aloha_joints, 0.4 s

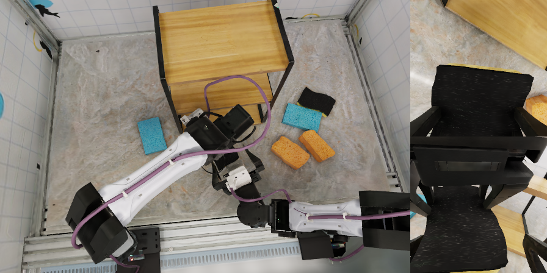R joints 81 89 24 45 61 4, 202 -18 146, 94 29 -16, 32 -91 25, 96. L joints -55 101 85 -61 -11 -85, 245 21 147, 28 -6 -96, 50 -84 20, 56. Camera 28 58 873, 32 -2 -95, -9 -100 -1
[-0.966, 1.768, 1.486, -1.072, -0.191, -1.482, 0.59, 1.405, 1.558, 0.414, 0.792, 1.070, 0.063, 1.00]

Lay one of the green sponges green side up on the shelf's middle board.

[-0.964, 1.762, 1.474, -1.050, -0.192, -1.480, 0.54, 1.384, 1.571, 0.420, 0.864, 1.009, 0.023, 0.51]
